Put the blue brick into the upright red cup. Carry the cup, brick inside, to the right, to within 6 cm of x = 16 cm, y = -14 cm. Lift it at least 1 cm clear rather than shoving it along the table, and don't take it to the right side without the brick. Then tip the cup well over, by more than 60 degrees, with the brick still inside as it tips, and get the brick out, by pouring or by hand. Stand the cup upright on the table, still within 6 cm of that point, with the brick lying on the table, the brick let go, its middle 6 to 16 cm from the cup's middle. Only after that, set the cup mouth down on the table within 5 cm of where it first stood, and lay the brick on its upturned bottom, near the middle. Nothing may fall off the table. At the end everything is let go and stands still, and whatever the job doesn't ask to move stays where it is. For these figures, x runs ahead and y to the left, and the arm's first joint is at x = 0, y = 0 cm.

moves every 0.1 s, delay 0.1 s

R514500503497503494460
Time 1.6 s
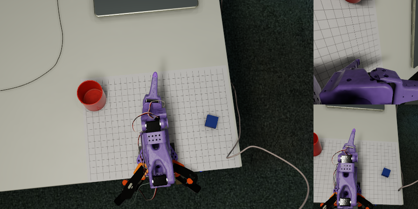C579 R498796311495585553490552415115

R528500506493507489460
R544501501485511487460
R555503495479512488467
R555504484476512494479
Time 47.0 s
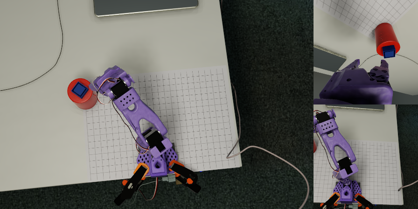C579 R467770320469586541576497564044

hold
hold
hold
hold
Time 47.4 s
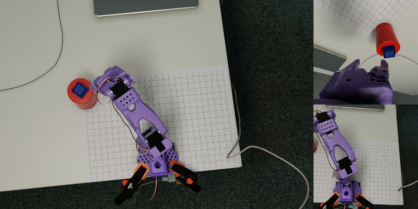C579 R467770320469586541576497564044

done
